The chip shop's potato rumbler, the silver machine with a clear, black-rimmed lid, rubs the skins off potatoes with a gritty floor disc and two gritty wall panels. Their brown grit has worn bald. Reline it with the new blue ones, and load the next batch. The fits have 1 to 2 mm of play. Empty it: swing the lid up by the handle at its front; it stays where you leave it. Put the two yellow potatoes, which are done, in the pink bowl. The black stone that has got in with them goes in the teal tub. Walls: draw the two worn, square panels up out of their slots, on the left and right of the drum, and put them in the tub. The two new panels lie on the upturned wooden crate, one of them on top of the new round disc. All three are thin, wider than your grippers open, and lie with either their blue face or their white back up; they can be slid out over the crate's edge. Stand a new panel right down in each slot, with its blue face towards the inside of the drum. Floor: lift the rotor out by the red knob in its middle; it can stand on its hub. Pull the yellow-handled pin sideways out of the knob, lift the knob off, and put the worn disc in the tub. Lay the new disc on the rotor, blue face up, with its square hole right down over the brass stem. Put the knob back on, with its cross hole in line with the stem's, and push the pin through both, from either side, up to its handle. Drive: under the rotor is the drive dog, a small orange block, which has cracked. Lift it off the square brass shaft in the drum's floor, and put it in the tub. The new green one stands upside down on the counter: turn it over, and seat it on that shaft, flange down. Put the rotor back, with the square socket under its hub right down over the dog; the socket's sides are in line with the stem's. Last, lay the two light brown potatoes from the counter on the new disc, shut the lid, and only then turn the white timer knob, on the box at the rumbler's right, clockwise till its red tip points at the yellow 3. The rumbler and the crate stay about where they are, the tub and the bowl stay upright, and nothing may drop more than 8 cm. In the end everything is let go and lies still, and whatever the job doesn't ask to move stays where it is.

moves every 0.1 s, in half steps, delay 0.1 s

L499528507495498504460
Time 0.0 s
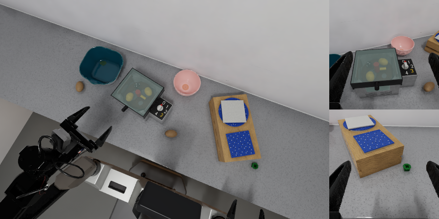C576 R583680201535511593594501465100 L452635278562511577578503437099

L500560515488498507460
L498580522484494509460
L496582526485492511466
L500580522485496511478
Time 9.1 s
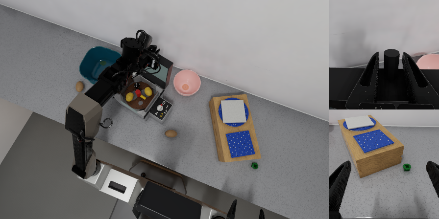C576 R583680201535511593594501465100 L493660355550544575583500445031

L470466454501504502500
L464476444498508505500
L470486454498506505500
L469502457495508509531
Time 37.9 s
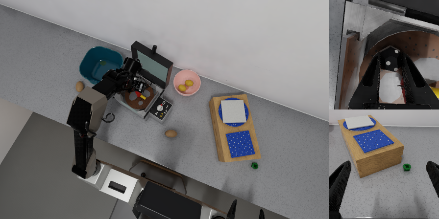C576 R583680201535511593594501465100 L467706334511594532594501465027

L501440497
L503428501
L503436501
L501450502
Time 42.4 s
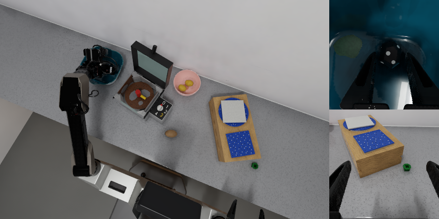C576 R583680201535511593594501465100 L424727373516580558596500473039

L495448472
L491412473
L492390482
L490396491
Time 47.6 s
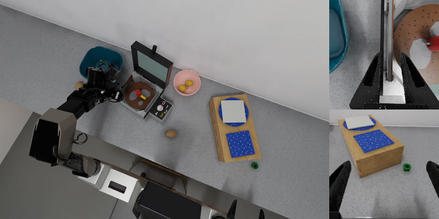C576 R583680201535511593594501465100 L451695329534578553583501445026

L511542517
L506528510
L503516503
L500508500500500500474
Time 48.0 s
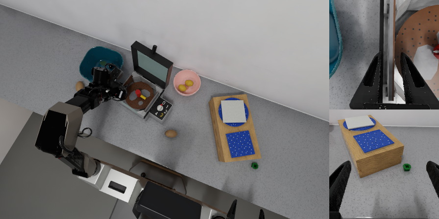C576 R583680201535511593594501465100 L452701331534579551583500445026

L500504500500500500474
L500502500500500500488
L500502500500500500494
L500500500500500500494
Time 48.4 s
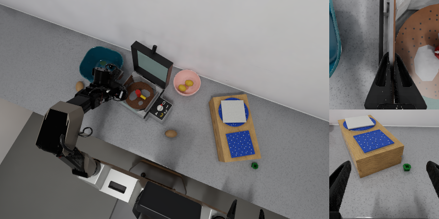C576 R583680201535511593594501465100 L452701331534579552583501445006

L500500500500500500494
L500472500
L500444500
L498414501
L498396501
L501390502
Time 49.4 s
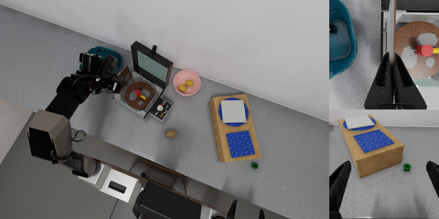C576 R583680201535511593594501465100 L453673331534580550583500445006

L498482505
L497494503
L498496501
L499496503
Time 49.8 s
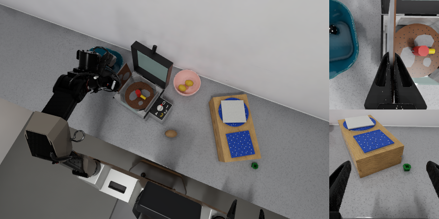C576 R583680201535511593594501465100 L453672331534579551583500445006

L499496503
L499496503
L499496503
hold
hold
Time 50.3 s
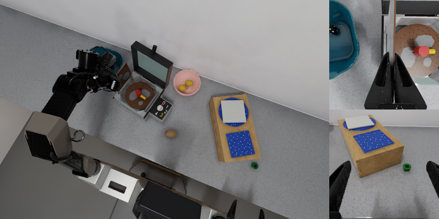C576 R583680201535511593594501465100 L453671331534579551583500445006

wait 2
L476508514505502511494
L452518531511504521494
L435524542513502525494
L433528541511500526494
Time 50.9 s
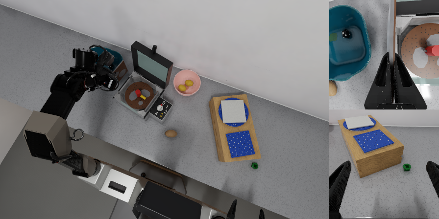C576 R583680201535511593594501465100 L446671336527578557580515442006

L444528532507500521494
L447526533508500520494
L442528537510502524494
L447526533508502520494
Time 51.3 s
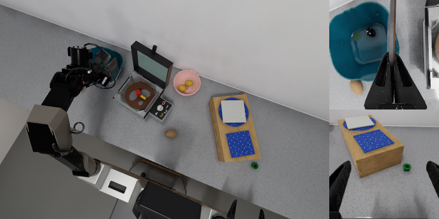C576 R583680201535511593594501465100 L435676343516577562574532442006

L447530533508500520494
L441534535509502522494
L448534530507502521494
L455540527504498516494
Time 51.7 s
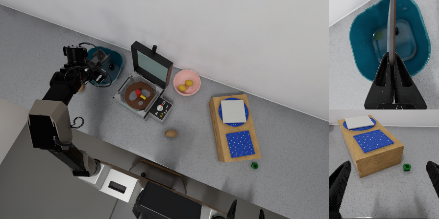C576 R583680201535511593594501465100 L425680350506573568567548443006

L463548526504500514494
L474566522500500511494
L486580514
L496562506
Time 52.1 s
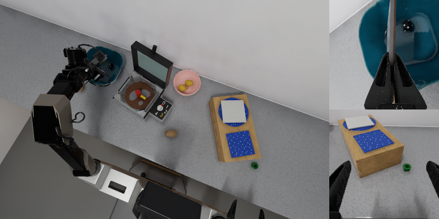C576 R583680201535511593594501465100 L420689355502570571563554445006

L499566503
L500574506
L500562504
L501562502
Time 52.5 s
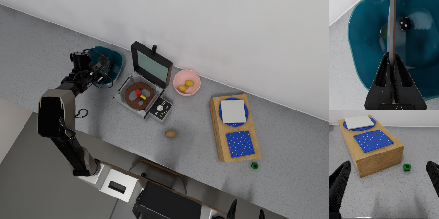C576 R583680201535511593594501465100 L419700357501571570563554445006

L502564506
L505544502
L503526497
L503508497500500500514
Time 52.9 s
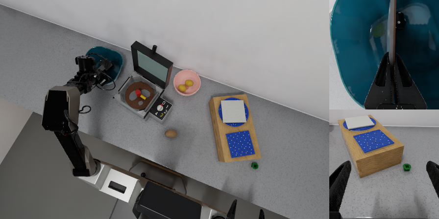C576 R583680201535511593594501465100 L419708357501573569563553443006

L504502498500500500513
L503502497500500500509
L503504497
L503504497
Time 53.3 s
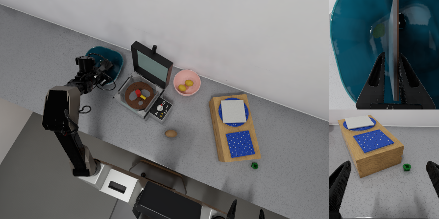C576 R583680201535511593594501465100 L419708358501572570563554444017

hold
L501486487
L501468476
L499454472
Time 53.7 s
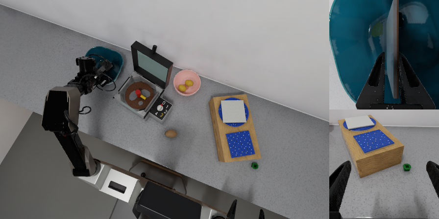C576 R583680201535511593594501465100 L419706355501572569563553443017

L498448475
L498450479
L499452481
L500470489
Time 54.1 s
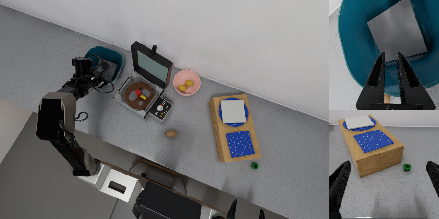C576 R583680201535511593594501465100 L420699351501573569563553443017

L499482498
L496494502
hold
hold
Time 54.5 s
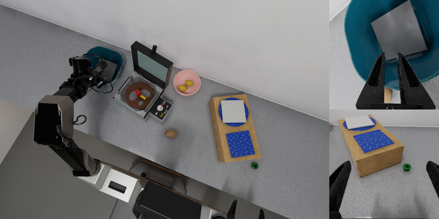C576 R583680201535511593594501465100 L420695350501571570563554444017

hold
hold
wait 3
R509484522491500504460 L517496489498500496508
R518466544483500507460 L533492475495498493508
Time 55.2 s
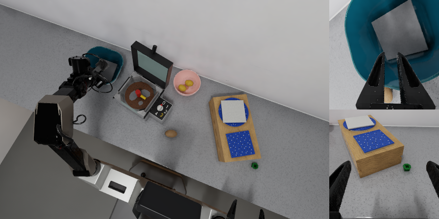C576 R584679202535513593594501465086 L419696350501572570564553444021

R515472537487500505460 L528492480497498493500
R515474537487500505460 L531488481500502494500
R517468545482500508460 L533488475497500493500
R521456556480498508462 L540488472497500493500
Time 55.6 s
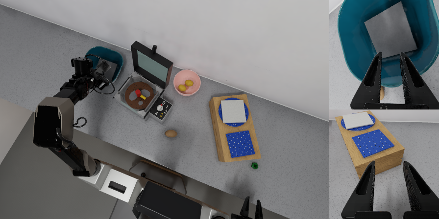C576 R587673211533525591594501465022 L424695346503574567567548444025

R524456557479500507478 L553484465498500490500
R524460557479500507500 L561482455495498487500
R520476568479494507500 L566482451495500487500
R519492572481494506500 L567480453496500486500
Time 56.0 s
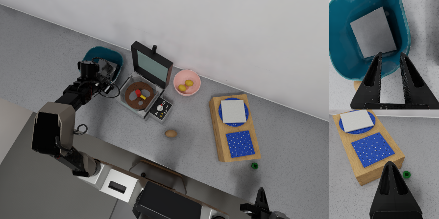C576 R591665222530538587594501467000 L434692339508576565572541444025

R515504546486498504500 L545486468499502492500
R510512546488494503500 L539490473498502494500
R511516558486492502500 L538492471497500493500
R517522571482492503500 L546492466496500491500
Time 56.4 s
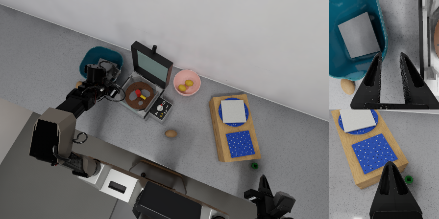C576 R594667233526548584595500470000 L442691334512577563575535443025

R515524572482492503500 L546492466496500491500
R513526573484492502500 L548494465496502491500
R512530571484490502500 L546494466496500491500
R512530571484490502500 L546496464496500491500
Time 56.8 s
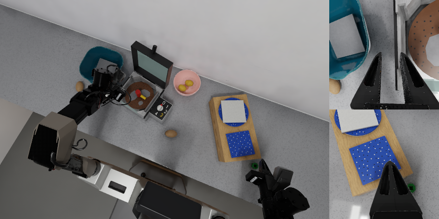C576 R597672247521558579597498475000 L450690328516577561578528444025

R512530571484492504500 L546498464496502491500
R510530572484492504500 L547500463494502492500
R511532569484490502500 L546500464494500492500
R511532569484490502500 L548500465496500491500
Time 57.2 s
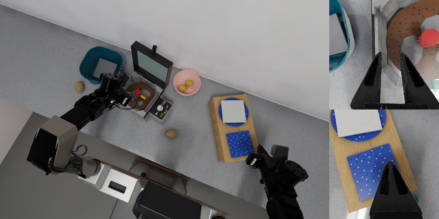C576 R599678260515567573598498481000 L458689322520578559580521444025

R511534569484490502500 L547500463496500491500
R510534570486490504500 L547500463494502492500
R510534570486492504500 L546500464494502492500
R511534569486492502500 L546500464496500491500
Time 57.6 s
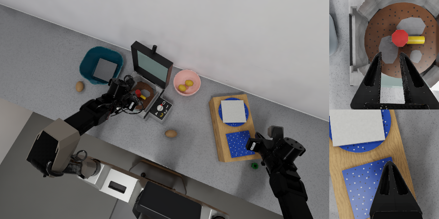C576 R602685273510574566599498487000 L466690316524579556582514444025

R506520545492494501500 L531498476498502494500
R505522543492494501500 L529500477498502494500
R507526553490492502500 L533500475497500493500
R510536570488490503500 L541500468496500491500
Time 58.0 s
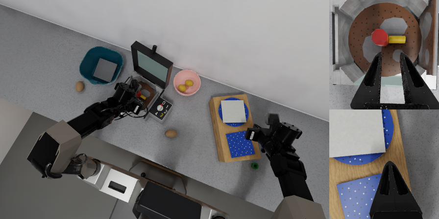C576 R604689283506579561600498492000 L472690312528579555583509445025

R506528541490494502500 L528500478498502494500
R505524537494496500500 L524500479498502496500
R504522540494494500500 L523500482496500495500
R505526543494494500500 L525502481496500495500
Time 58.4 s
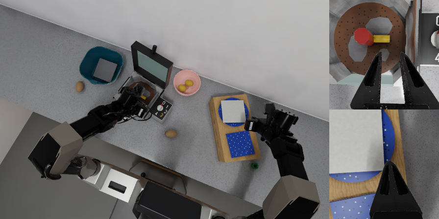C576 R605695291503582556600499496000 L477690308530579553583505445025

R503530533492494501500 L522500484
R503518527496496502500 L516500487498502496500
R501514523498496501500 L514498488
R501512517 L513500490
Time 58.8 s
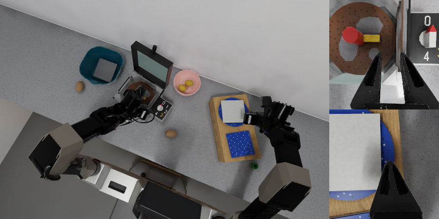C576 R606700296501585553600499499000 L479689306532579552583503445025

R500510515498498501500 L513500490498500496500
R498512512 L513500490
R499512513496498502500 L511500491
R498510512 L513500490499500498500
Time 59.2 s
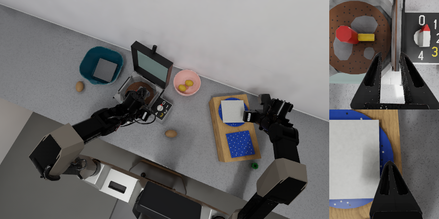C576 R606702299501586551600500499000 L481689304533579551583501444025

R499510513498496501500 L510500494
R499506507 L508500494
L506500498
L504500498
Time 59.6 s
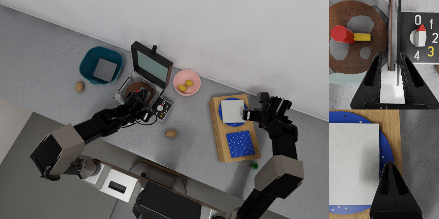C576 R606703300500586550600500500000 L482690304533579551583501445025

hold
hold
hold
hold
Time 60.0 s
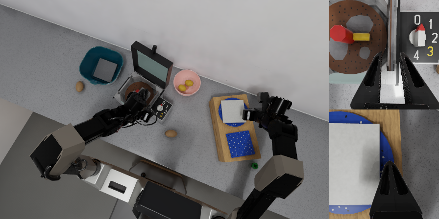C576 R606703300499586550600500501000 L483690304533579551583501445025

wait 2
L506520504501500497500
L511540511
L509554511
L507552512
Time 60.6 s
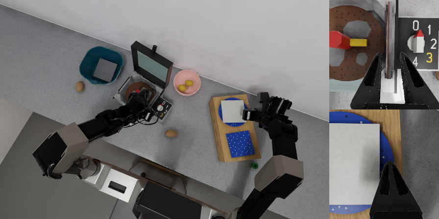C576 R606703300499586551600500501000 L485694306535577553583500445025

L509544516
L508542518
L503530512
L495518504
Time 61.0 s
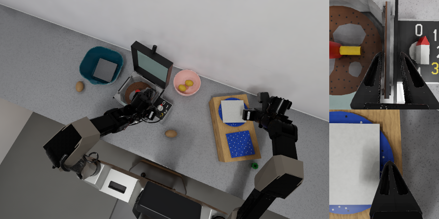C576 R606703300499586550600500501000 L488700308535578552583500445025

L496508500498500501475
L496504502498500501475
L496502502498500501488
L499500498500500500494
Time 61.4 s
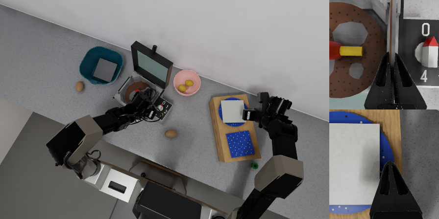C576 R606703300499586550600500501000 L487701309534579552584500445006

L497500499500500500494
L497500499500500500494
L497474499
L499444498
L500414500
L498398501
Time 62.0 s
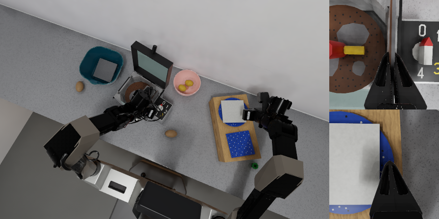C576 R606703300499586550600500501000 L486694309533580551584500445006

L500392500
L501392502
L501410502
L501428502
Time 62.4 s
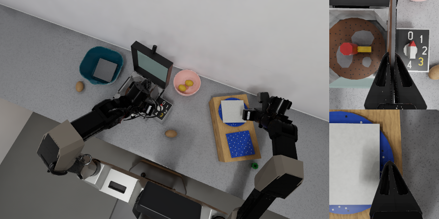C576 R606703300499586550600500501000 L486676308533580550584500445006

L503460503
L503480503
L503494501
L501496502
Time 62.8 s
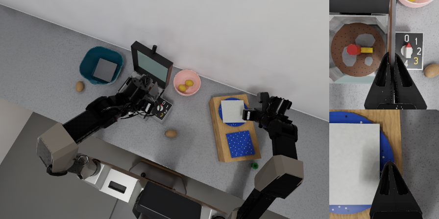C576 R606703300499586550600500501000 L486672308534579551583500445006

L501496502
L501494502
L501496502
L503496501
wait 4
L477488518502504506494
L454478534506508510494
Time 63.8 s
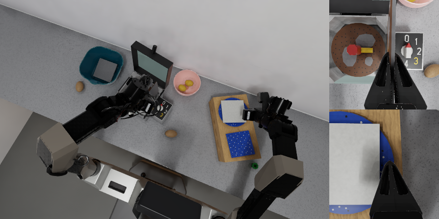C576 R606703300499586550600500501000 L486671309534579551582501443006

L456482534506502508494
L449490534506500508494
L442496537507506512494
L429494547508504514494
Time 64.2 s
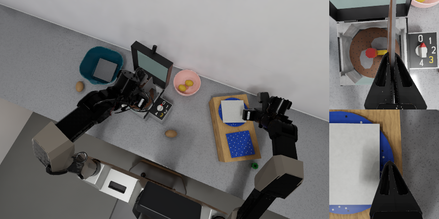C576 R606703300499586550600500501000 L477668315532578553578510438006

L450496532504498509494
L450502532503498507494
L442508537506506510494
L427510548510504513494
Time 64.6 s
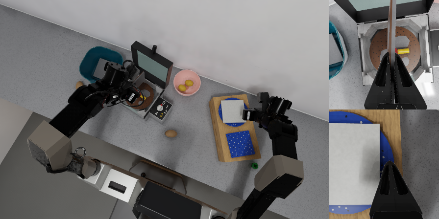C576 R606703300499586550600500501000 L468667322529577556574519436006

L448510530504500509494
L449510528503500507494
L440516534506506510494
L424520542509504511494
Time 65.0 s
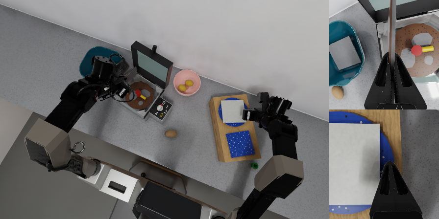C576 R606703300499586550600500501000 L459668329527576559570527434006

L446516527503500507494
L446518527506500508494
L440522534509506511494
L425526538509504511494
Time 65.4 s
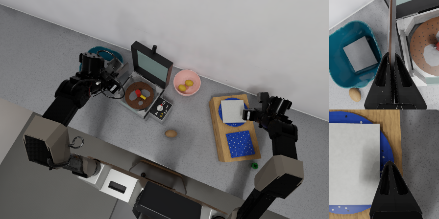C576 R606703300499586550600500501000 L449670335525573563564536433006

L447520524503500507494
L446524522505498507494
L441526529508506510494
L427532533509504511494
